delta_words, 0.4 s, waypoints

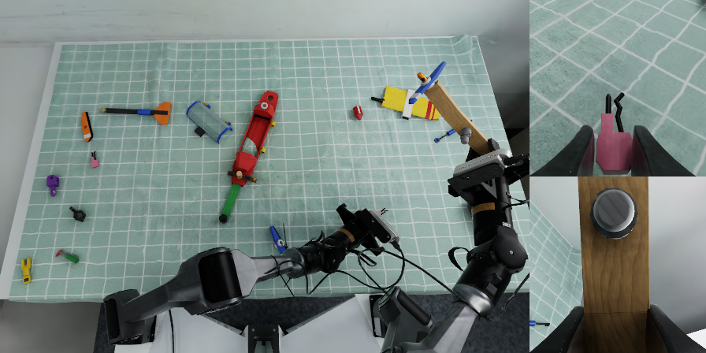R 421 613 292, 23 18 96, 51 -86 4, 30. L 283 878 221, 71 50 49, 59 -5 -80, 19. Camera 928, 0 93 36, 100 0 0

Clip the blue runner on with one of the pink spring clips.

R left 16 up 4 away 13 tipaway 1 ccw 4 close 13 L left 62 up 98 away 73 tipnear 16 ccw 8 tipright 11 close 13
